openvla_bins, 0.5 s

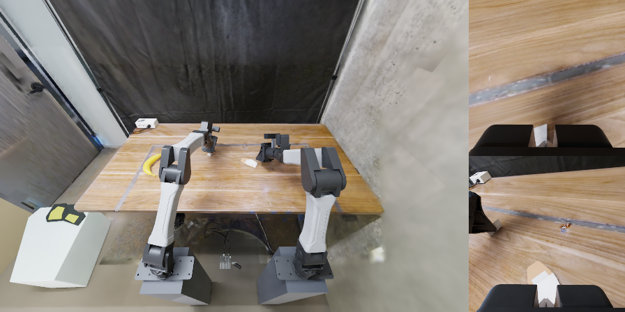R 131 17 894, -57 -10 82, 82 -10 56, 0. L -144 -19 988, 13 13 98, 96 21 -16, 0. Camera 700, 0 -71 -70

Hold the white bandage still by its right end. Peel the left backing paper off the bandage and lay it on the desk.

140 130 109 127 127 127 152 128 128 128 129 128 127 139
